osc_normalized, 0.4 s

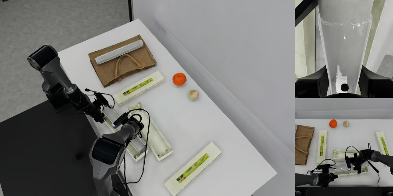R 219 -73 95, -4 24 -97, -99 -17 0, 42. L 139 119 78, 26 6 -96, -15 99 2, 40. Camera 85 -472 1157, 26 44 -86, 86 -52 0

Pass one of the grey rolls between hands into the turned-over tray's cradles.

[-0.001, 0.027, -0.091, 0.026, 0.000, -0.010, 1.00, 0.000, 0.000, -0.004, -0.001, 0.000, -0.008, 0.21]
